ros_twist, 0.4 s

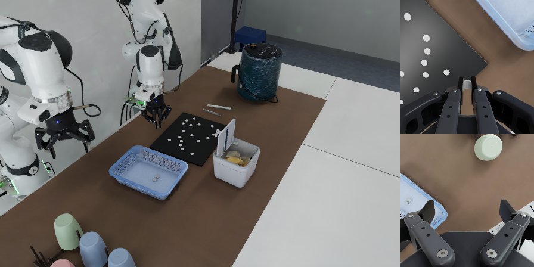R 430 -444 321, 0 0 -100, -66 -75 0, 88. L 383 12 125, 2 0 -100, -65 -76 -2, 13. Camera 1109 -836 943, -40 68 -62, 85 52 1

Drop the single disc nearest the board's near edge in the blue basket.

right_twist: {linear: {x: 0.000, y: 0.000, z: 0.000}, angular: {x: 0.00, y: 0.00, z: 0.00}}
right_gripper: {position: 0.088}
left_twist: {linear: {x: 0.024, y: -0.214, z: -0.015}, angular: {x: 0.00, y: 0.00, z: 0.00}}
left_gripper: {position: 0.000}
